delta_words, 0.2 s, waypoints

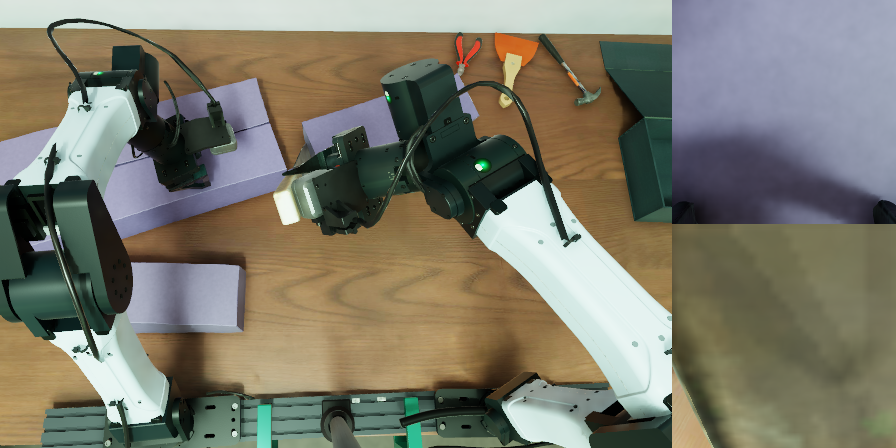R -26 506 220, -83 55 5, -31 -54 79, 32. L -212 711 338, 24 97 8, 34 0 -94, 55. Camera 785, 3 95 32, 100 -4 0

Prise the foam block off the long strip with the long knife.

R left 3 up 7 near 2 tipaway 2 ccw 1 tipleft 1 close 32 L down 5 near 6 tipnear 1 close 1
